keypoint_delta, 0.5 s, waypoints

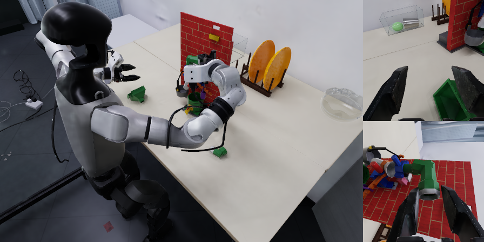R 60 413 670, -35 24 91, -6 -97 23, 27. L -193 563 833, 85 26 46, 43 15 -89, 59. Camera 683, 0 72 70, 100 0 0

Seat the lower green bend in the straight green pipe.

R497489547502474507499528492 L500500501502501494498500502
